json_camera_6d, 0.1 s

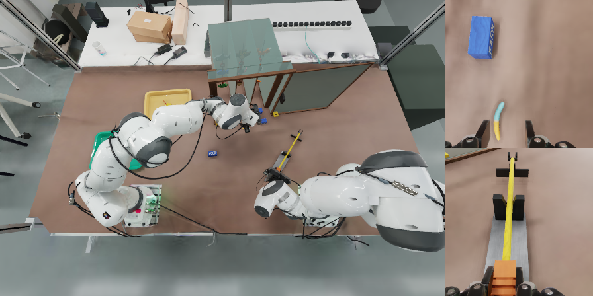R 329 138 1010, 45 -40 80, 83 53 -20, 22. L 155 -132 1085, 26 24 94, 19 94 -29, 38. Camera 1051, -2 -32 -95
{"right": {"position": [0.329, 0.138, 1.010], "rotation": [0.339, -0.750, -0.569, 0.826, 0.527, -0.202], "gripper": 0.022}, "left": {"position": [0.155, -0.132, 1.085], "rotation": [0.947, -0.251, -0.198, 0.188, 0.938, -0.290], "gripper": 0.038}}

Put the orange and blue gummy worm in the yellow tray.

{"right": {"position": [0.329, 0.138, 1.010], "rotation": [0.339, -0.750, -0.568, 0.826, 0.526, -0.201], "gripper": 0.000}, "left": {"position": [0.158, -0.144, 1.094], "rotation": [0.959, -0.215, -0.184, 0.155, 0.943, -0.295], "gripper": 0.038}}
